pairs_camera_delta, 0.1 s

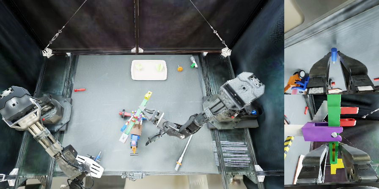R -4 65 837, -87 -46 19, -1 -37 -93, 18. L -228 325 881, 8 18 98, -92 -37 14, 12. Camera 974, 2 -41 -91

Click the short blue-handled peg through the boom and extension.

R: grip=-18 | L: position x=+1 y=-5 z=-5 rotation rx=+0.0 ry=+0.1 rz=+0.1 grip=-12
